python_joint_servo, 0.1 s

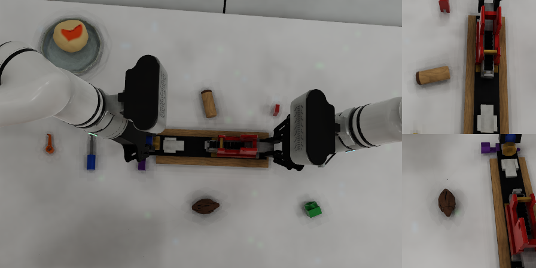R joints 54 83 18 62 125 -38 98, 327 -95 34, -1 50 -87, 100 1 0, 16. L joints -49 -87 -40 -72 -87 57 231, 324 116 49, 1 -27 -96, -100 -1 0, 18. Camera 159 19 910, 21 1 -98, 5 -100 0
right.servo_j([0.946, 1.457, 0.310, 1.082, 2.183, -0.661, 1.712])
right.gripper.move(0.016)
left.servo_j([-0.851, -1.515, -0.701, -1.251, -1.518, 1.000, 4.025])
left.gripper.move(0.018)

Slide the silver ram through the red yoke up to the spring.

right.servo_j([0.960, 1.467, 0.301, 1.086, 2.177, -0.648, 1.732])
right.gripper.move(0.001)
left.gripper.move(0.009)
